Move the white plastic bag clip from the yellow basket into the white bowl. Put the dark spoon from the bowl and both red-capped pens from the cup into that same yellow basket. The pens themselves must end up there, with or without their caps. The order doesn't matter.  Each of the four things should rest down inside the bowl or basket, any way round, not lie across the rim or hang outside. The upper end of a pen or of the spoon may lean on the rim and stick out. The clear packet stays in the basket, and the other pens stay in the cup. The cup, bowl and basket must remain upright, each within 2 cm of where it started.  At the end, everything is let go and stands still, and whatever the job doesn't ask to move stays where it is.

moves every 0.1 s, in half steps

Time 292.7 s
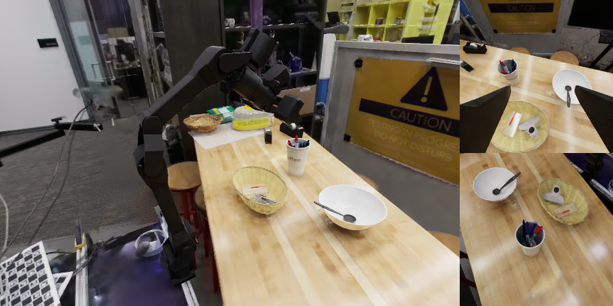C528 R538557405568564537548500412087

R511518491497504507500
R521538484496508512500
R533564474491514520492
R542582469490518525492
R548592463489520528484
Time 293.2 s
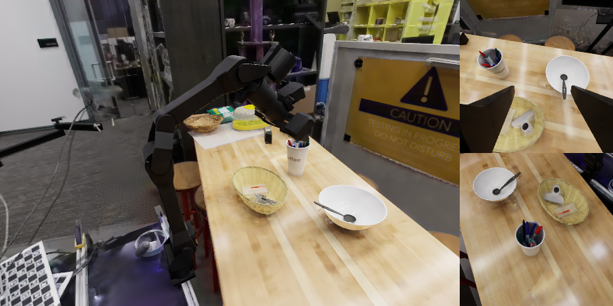C528 R545571399561575526539501408073

R551598461489522531487
R550598459487522532480
R551596461489522531493
R551596461488522529475
R551598461488522529490
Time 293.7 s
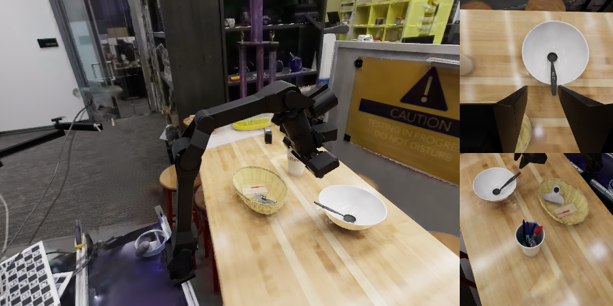C528 R557593391543590509522499402040

R544584465488518526491
R540572470491516522509
R529552479493512516500
R519536486496508509500
R509516492499504506500
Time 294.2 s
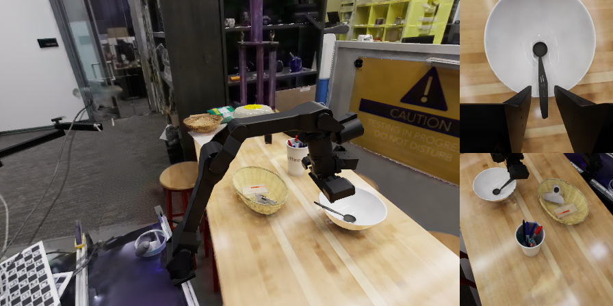C528 R565611384526596498510495401031

R505504497
hold
hold
hold
R506518498
R512534500
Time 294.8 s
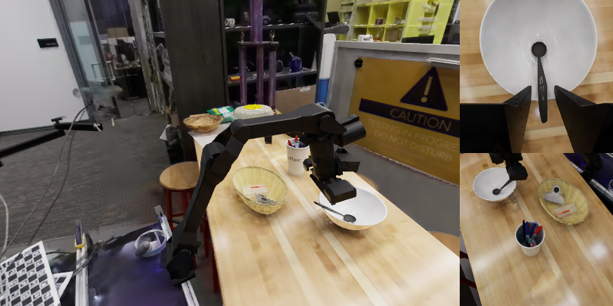C528 R566613384526597497510495401031

R512542500
R512536500
R509532499
R509530499
R504518500499500498470
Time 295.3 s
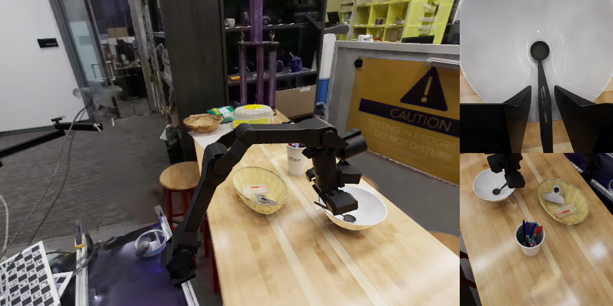C528 R569622383526597497509495401024

R500506500499500498470
R500500500502498499484
R500500500500500500487
R500500500500500500487
R500500500500500500487
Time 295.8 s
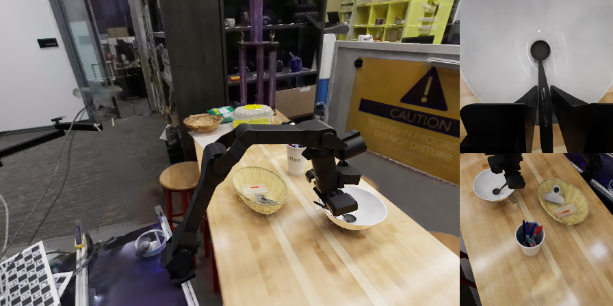C528 R569622384526596497510494401014

hold
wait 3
R493476504
R486452509
R459434526502498496490
R437428539503498493490
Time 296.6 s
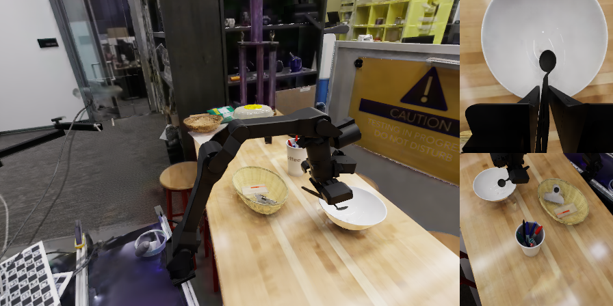C528 R563612387528596498510495401005

R420432553504498491491
R411438558504498491500
R402456562506498491500
R399468566506498491500
R398494567504498491500
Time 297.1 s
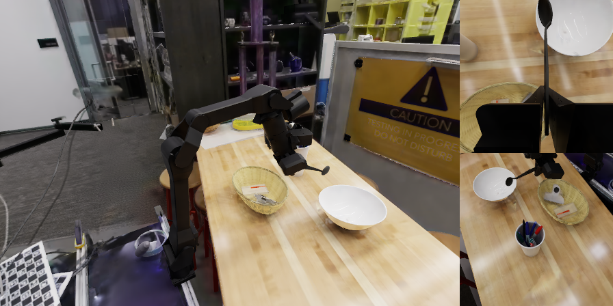C528 R540600402536593503512498401000

R399514568505498490500
R401540565505498490500
R406554561505498490500
R418554554504498491500
R428550547503498493500
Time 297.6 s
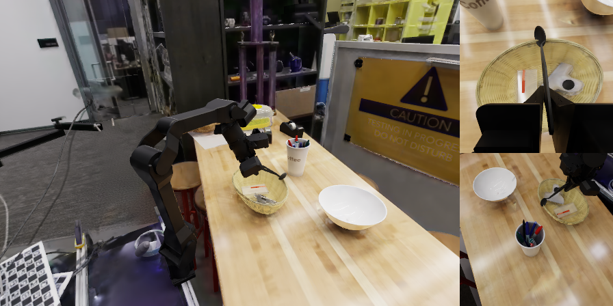C528 R518609417543590507514501401000

R450538534
R466528524502500496500
R485512510
R495504503
hold
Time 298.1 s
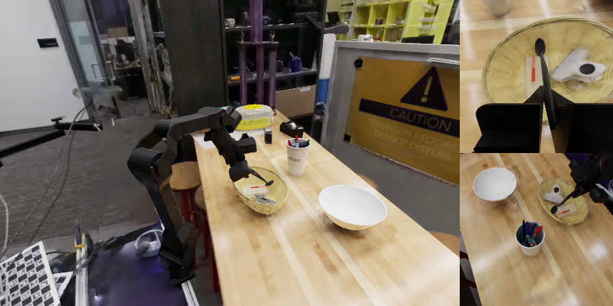C528 R510615421545589508514502401000

hold
hold
hold
hold
R491500496
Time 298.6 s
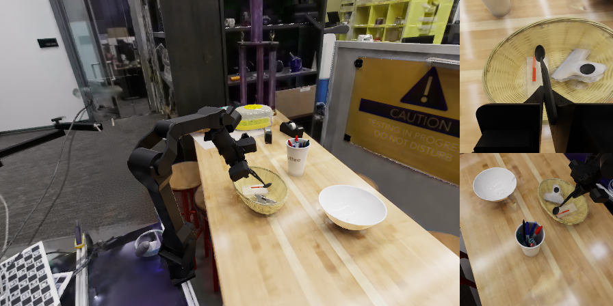C528 R510615421545589508515502401000

R480500494
R474502493
R474502493
R475502494
R478500495
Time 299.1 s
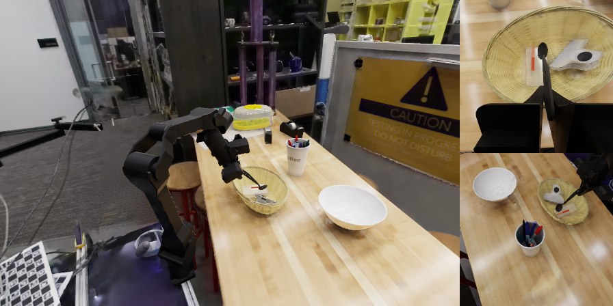C528 R505615420545589508515502401000

R486500497
R496500498
hold
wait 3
R505508504
R509514506
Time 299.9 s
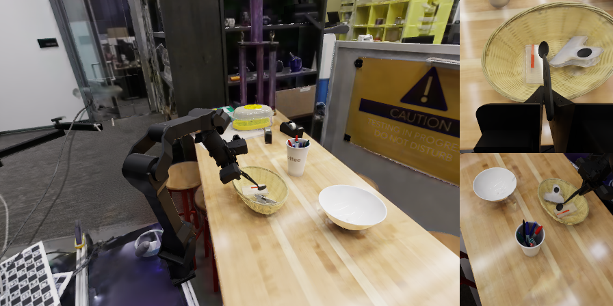C528 R504615420546589508514502401000

R512516504
R512514504
R507508503500500500514
R501502502500500500507
R498500501500500500506
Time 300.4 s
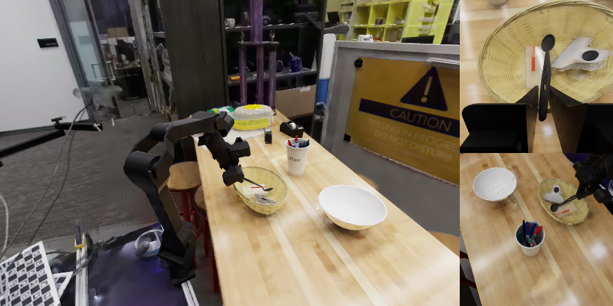C528 R505618421546589508514502401007

hold
R500500500501500502506
R502500499501500502505
hold
hold
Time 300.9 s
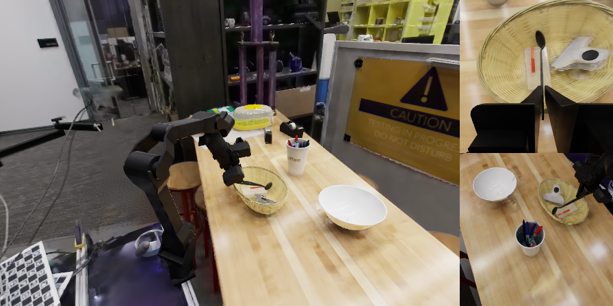C528 R506618420545589508514502401004

hold
hold
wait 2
R500500500500500500524
R500500500500500500524
R500500500500500500511
